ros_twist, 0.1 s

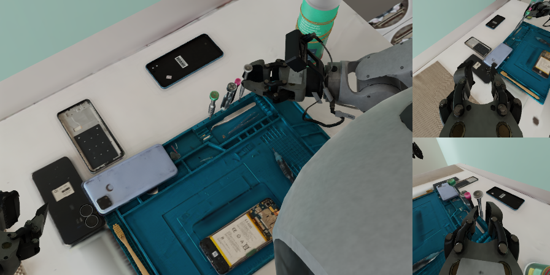R 435 -147 87, 67 74 -11, 74 -67 -4, 15. L 399 302 159, 57 -70 -42, -77 -63 1, 34. Camera 29 236 858, 39 -28 -88, -58 -82 0

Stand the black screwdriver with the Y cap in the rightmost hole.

right_twist: {linear: {x: -0.008, y: -0.008, z: -0.008}, angular: {x: 0.00, y: 0.00, z: 0.00}}
right_gripper: {position: 0.021}
left_twist: {linear: {x: 0.000, y: 0.000, z: 0.000}, angular: {x: 0.00, y: 0.00, z: 0.00}}
left_gripper: {position: 0.034}
